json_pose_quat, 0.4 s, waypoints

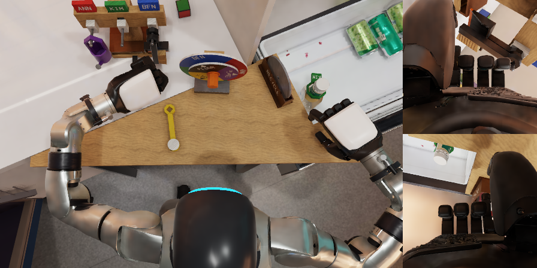R 244 -257 78, 16 57 -81, 73 48 49, 36, tips -65 74 187, -70 128 192, -56 85 122, -74 95 116, -93 101 109. L 385 157 68, 63 -25 -74, 3 96 -29, 32, tips -25 -70 196, -26 -123 202, -29 -83 134, -49 -87 131, -70 -93 128. Camera 81 27 878, 18 0 -98, -1 -100 0
{"right": {"position": [0.244, -0.257, 0.078], "rotation": [0.051, -0.407, -0.859, -0.307], "gripper": 0.036, "thumb": [-0.065, 0.074, 0.187], "index": [-0.070, 0.128, 0.192], "middle": [-0.056, 0.085, 0.122], "ring": [-0.074, 0.095, 0.116], "little": [-0.093, 0.101, 0.109]}, "left": {"position": [0.385, 0.157, 0.068], "rotation": [0.330, -0.036, 0.932, -0.145], "gripper": 0.032, "thumb": [-0.025, -0.070, 0.196], "index": [-0.026, -0.123, 0.202], "middle": [-0.029, -0.083, 0.134], "ring": [-0.049, -0.087, 0.131], "little": [-0.070, -0.093, 0.128]}}

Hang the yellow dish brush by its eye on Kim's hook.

{"right": {"position": [0.244, -0.257, 0.077], "thumb": [-0.065, 0.075, 0.187]}, "left": {"position": [0.334, 0.138, 0.061], "rotation": [0.241, -0.093, 0.961, -0.101], "gripper": 0.039, "index": [-0.026, -0.122, 0.202]}}
